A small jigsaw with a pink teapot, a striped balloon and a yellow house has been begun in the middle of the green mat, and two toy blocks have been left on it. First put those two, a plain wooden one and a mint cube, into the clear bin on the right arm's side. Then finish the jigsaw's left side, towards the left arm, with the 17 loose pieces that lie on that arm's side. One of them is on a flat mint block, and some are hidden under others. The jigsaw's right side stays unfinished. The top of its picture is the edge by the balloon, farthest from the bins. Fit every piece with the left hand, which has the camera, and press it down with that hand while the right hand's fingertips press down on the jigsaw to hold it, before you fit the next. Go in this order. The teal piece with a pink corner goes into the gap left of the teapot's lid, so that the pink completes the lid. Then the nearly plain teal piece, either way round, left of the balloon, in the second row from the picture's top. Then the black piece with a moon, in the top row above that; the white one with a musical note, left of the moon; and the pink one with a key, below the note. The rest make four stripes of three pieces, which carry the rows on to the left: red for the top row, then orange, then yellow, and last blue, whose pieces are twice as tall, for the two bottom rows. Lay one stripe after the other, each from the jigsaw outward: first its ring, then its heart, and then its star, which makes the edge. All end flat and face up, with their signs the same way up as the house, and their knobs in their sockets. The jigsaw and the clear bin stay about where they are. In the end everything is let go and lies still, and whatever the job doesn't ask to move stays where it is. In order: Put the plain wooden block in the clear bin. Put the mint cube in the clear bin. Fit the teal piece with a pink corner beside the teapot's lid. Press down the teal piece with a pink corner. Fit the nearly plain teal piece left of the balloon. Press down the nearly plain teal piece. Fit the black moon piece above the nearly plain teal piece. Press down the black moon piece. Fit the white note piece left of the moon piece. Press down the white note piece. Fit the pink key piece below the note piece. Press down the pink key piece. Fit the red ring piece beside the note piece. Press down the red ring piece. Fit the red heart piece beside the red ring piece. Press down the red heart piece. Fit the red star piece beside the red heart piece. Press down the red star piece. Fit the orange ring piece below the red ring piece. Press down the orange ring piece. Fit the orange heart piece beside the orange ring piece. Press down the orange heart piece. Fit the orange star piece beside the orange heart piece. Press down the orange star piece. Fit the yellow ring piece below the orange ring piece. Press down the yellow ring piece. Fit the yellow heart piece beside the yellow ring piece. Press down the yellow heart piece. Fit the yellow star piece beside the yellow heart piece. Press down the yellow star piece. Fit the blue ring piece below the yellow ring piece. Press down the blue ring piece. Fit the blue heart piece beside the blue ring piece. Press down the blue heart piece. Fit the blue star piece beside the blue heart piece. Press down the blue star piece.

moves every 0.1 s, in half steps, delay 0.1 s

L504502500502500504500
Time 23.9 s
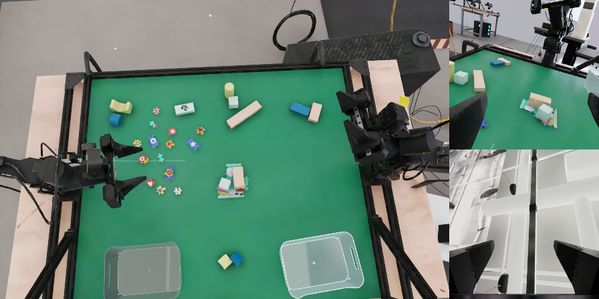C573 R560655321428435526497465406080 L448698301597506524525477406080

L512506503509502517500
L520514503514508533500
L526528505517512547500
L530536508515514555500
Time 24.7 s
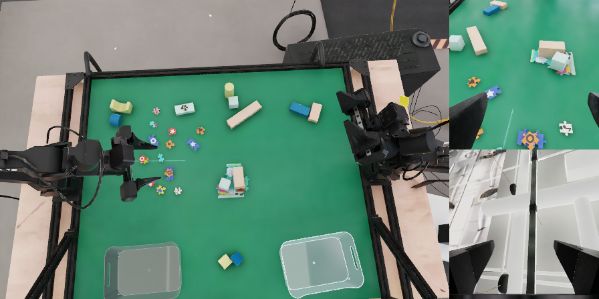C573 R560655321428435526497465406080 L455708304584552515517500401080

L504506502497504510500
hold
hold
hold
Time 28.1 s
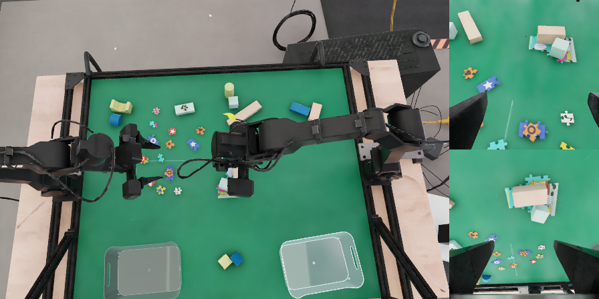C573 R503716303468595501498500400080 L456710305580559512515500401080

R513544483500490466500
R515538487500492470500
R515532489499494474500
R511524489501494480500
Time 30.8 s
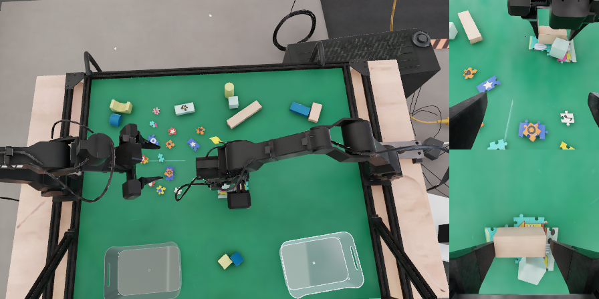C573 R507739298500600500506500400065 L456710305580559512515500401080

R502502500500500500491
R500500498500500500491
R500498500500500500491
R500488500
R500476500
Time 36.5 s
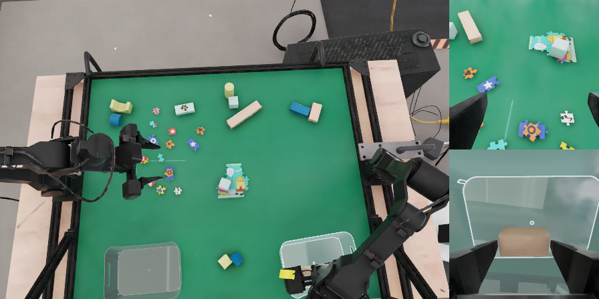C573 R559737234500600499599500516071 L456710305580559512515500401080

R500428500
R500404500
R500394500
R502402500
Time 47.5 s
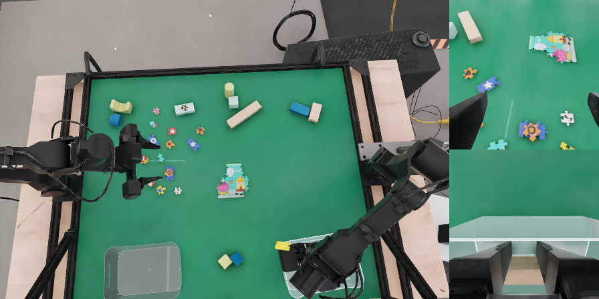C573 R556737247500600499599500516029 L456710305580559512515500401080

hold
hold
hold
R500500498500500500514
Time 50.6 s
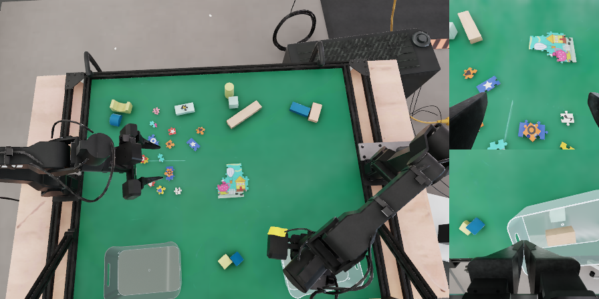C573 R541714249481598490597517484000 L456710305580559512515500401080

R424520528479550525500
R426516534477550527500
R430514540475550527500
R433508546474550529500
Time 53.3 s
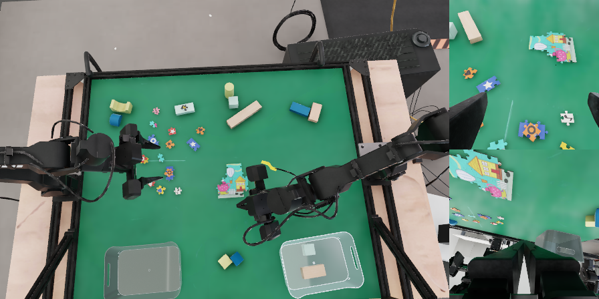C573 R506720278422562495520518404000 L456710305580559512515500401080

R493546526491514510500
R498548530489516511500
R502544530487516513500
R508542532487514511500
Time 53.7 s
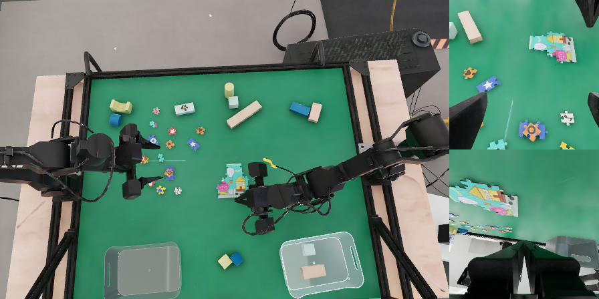C573 R506729283417556499509512401000 L456710305580559512514500401080

R512538533487514511500
R516532531489514511500
R519528527491512510500
R517518525491510510500
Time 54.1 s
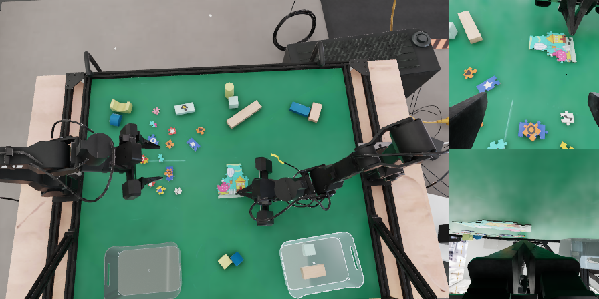C573 R508736289413549503499505400000 L456710305580559512514500401080

R513512519494508508500
R509508513496506504500
R504504504
hold
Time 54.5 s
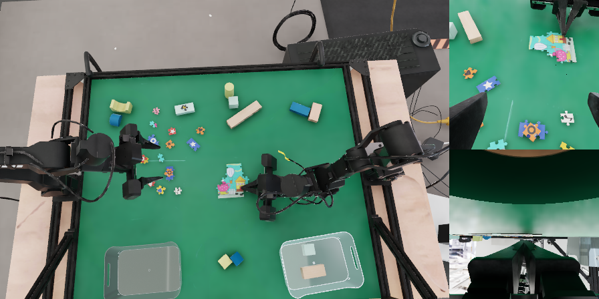C573 R510739292411546506494501400000 L456710305580559512514500401080

hold
hold
hold
R502502502 L500500500500500500460
R506504506 L500500502502500500460
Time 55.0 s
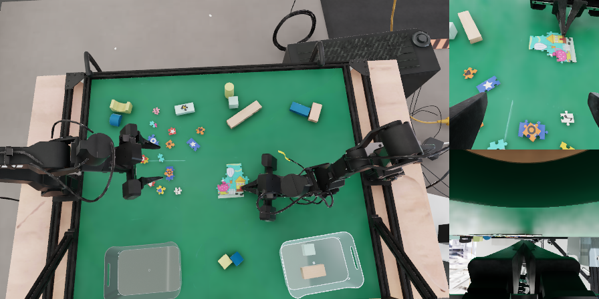C573 R510739293411546506493501400000 L456710305580559512514500401074

R508508508 L500500500500500500463
R504506506 L500500500500500500482
R504506506 L500500500500500500493
R504506506
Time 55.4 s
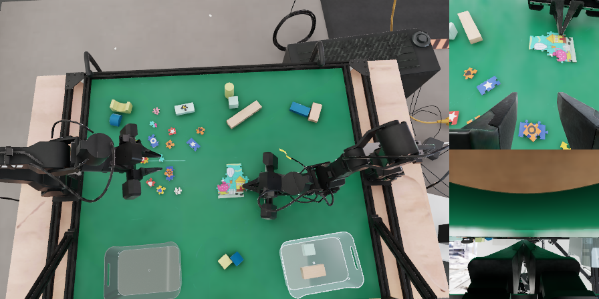C573 R511740294411546506493500400000 L456710305580559512514500401031

R504506504
R502504502
R504506500
R506508500
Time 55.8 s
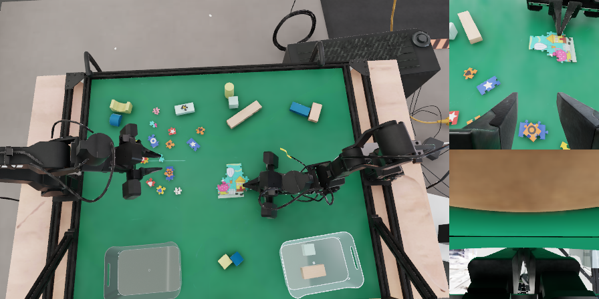C573 R512740295411545506493500400000 L456710305580559512514500401031

R504510502
R504510502
R506512500
R508514500
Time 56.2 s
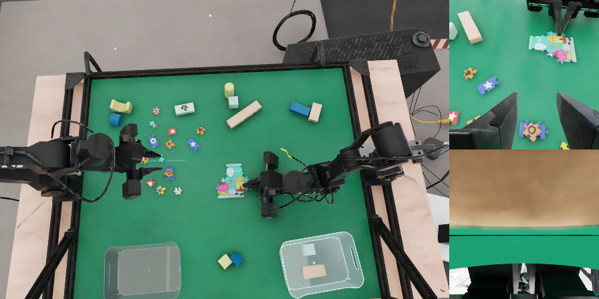C573 R512740295410544506493500400000 L456710305580559512514500401031

R508514500
R508514500
R508514500
R508514502
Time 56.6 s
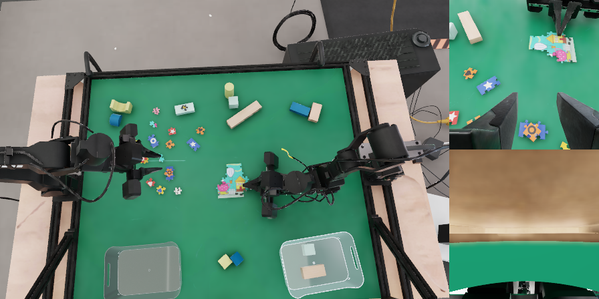C573 R512740295410542506493499400000 L456710305580559512514500401030

R506512500
R506512500
R506512500
R506512502
R506512500
R506512500
R508514502
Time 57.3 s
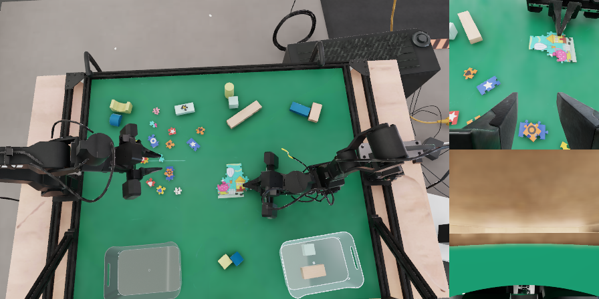C573 R512740295409542506493499400000 L456710305580559512514500401031

R508512502 L500500500536524504500
R506512502 L500500500570546510500
R508514502502498494500 L500502500552536507500
R506512500 L500502500516512503500
R506512500
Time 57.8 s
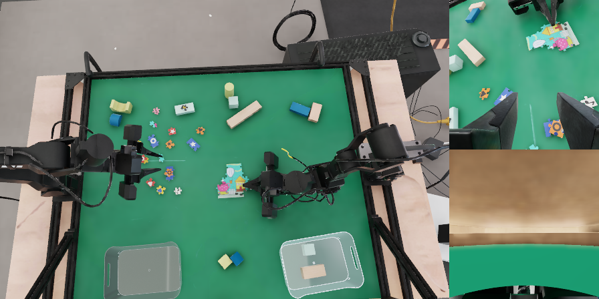C573 R512740295409542506493500400000 L456710305580558512492531405031

R506510500
R506512500
R508514500
R508514502
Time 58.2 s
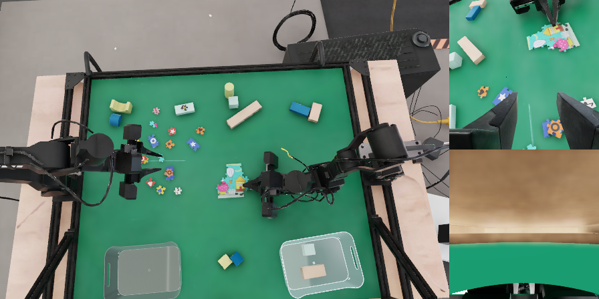C573 R512740295410542506493500400000 L456710305580558512493529405030

R506512500
R506512500
R508512500 L500502504502500502500
R508512502 L501508518507500510500
R506512502 L502518534515500523500
R506512502 L501528550518502535500
R506512500 L499538564520504545500
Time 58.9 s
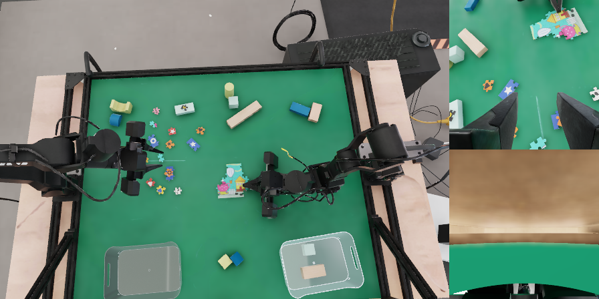C573 R512740295410542506493500400000 L456713309574566515489534407030

R506512500 L494546574517506553500
R506512500 L486552579513510557500
R508512500 L477554583509514559500
R508514502 L471556583503518558500
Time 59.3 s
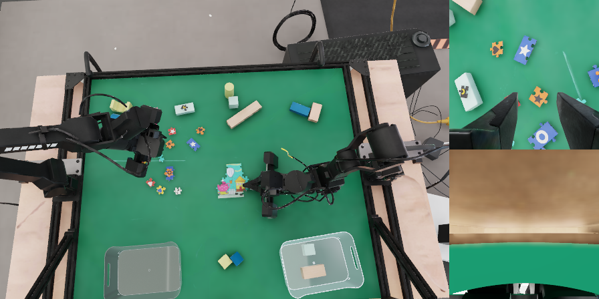C573 R512740295410542506493500400000 L454722324546586520470536412030

R506512500 L464556578495520556500
R506512500 L460554568487520549500
R506512500 L459548558486518541500
R508512502 L464540544484514533500
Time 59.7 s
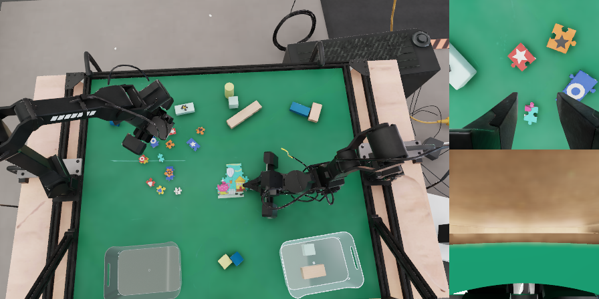C573 R512740295410542506493500400000 L447733339514598511448517416030

R508512500 L472532533487510523500
R506512500 L481520521491506514500
R506510502 L494506508496504506500
R506512502
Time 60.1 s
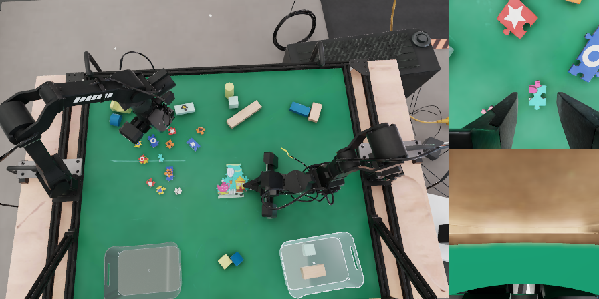C573 R512740295410542506493500400000 L442739344500600502441502419030

R506512500
R506512500
R508512500
R508512500
R506512500
R506512500
R506512500
R508512502
R508512502 L498504500500500500489
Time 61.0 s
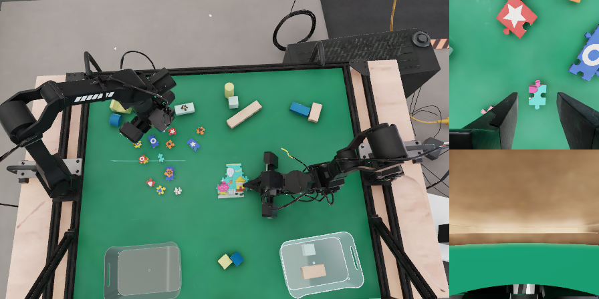C573 R512740295409542506493500400000 L442739344499600502441501419030

R506512502 L498508500500500498489
R506512500 L496510502500500500494
R506512502 L496510502
R508514500 L498510502
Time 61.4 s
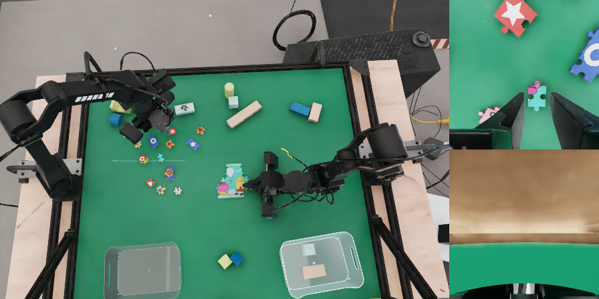C573 R512740295410542506493500400000 L441740344500600502441501419020

R506512502 L498506502
R506512502 L500506500
R506512502 L498508500
R508512500 L498510500
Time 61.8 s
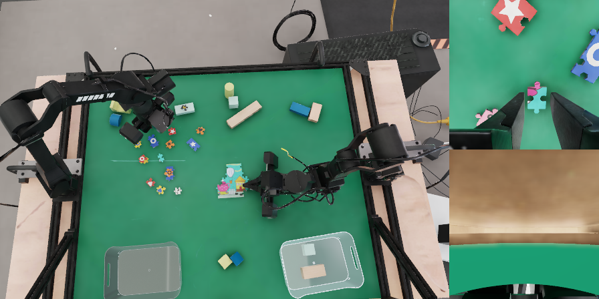C573 R512740295409542506493500400000 L441741344500600502441501419020

R506510500 L500506500
R506512500
R506514502
R508512502
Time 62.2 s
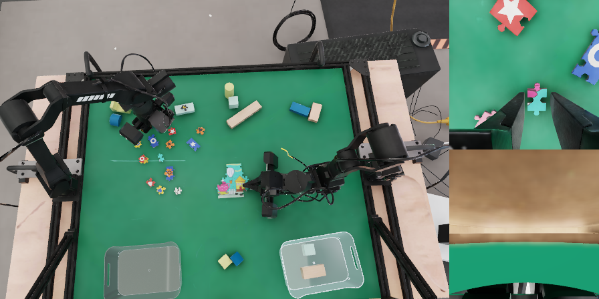C573 R512740295410542506493500400000 L441742344500600502441501419020

R508512500
R508514500
R506510500
R506512502 L498504500
R506512502
R506512502
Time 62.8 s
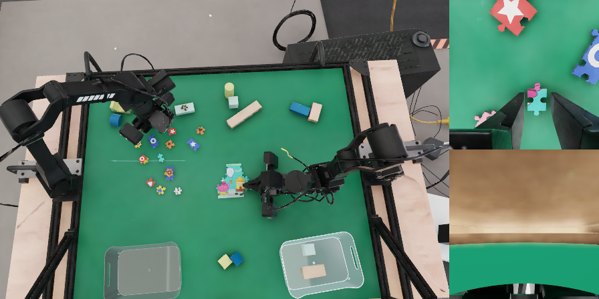C573 R512740295410542506493500400000 L441742344500600502441501419020

R508514500
R506512500
R508514500
R508512502
R510514503
R506512502
R506512500
R506512500 L500500500
R506512500
R508512502 L500500502500498500487
R506510502 L500500500500498500487
R506512500 L502496502502500498492
R506512500 L502496500500500498494
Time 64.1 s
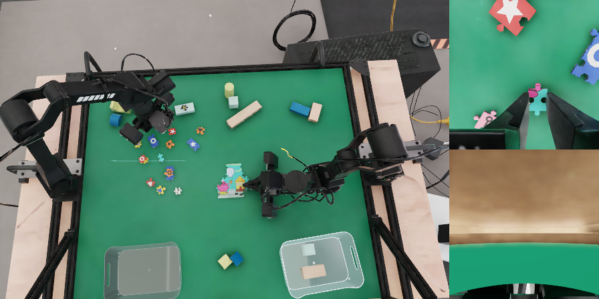C573 R512740295410542506493500400000 L441742344500600502441501419013

R508512500 L500498500500500500494
R506512500 L500498500500500500494
R506512500 L500482500
R508512502 L498466500
R508512502 L500472500
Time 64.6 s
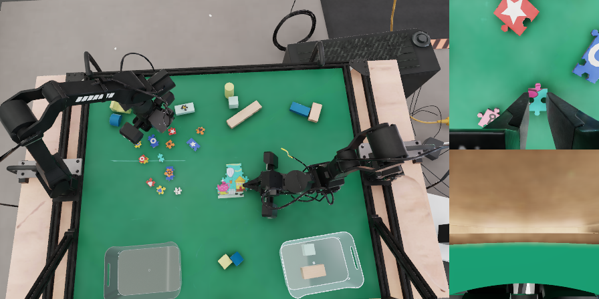C573 R512740295410542506493500400000 L441740345500600502441502419013

R506512502 L500490500
R506512500
R506512500
R506512500
R508512502
R508512502
R508514502
R506512500
R506512500 L510498499500504500490
R506512500 L537498490500514500490
